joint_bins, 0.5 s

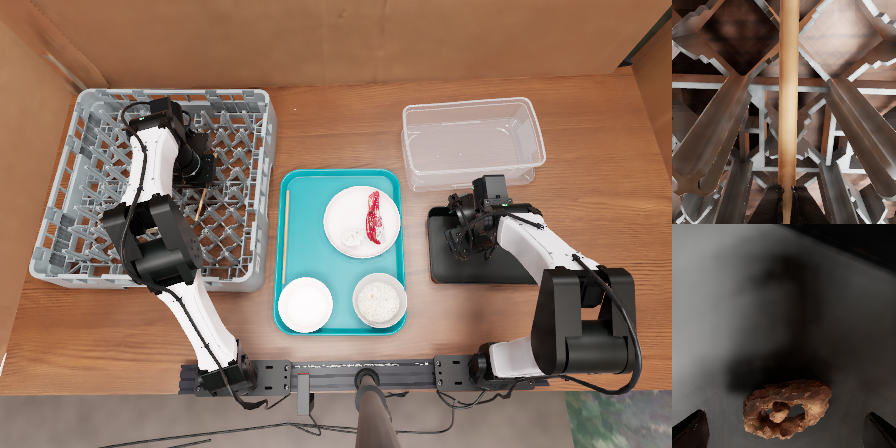R joints 0 95 47 -36 -1 -19, 285 -254 34, 13 0 -99, 33 -94 4, 61. L joints 15 130 109 -67 1 15, 437 357 76, 2 -2 -100, -3 -100 2, 6. Camera 38 30 914, 32 2 -95, -3 -100 -3

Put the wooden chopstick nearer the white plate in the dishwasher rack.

128 117 139 105 128 128 169 128 134 133 125 126 129 58
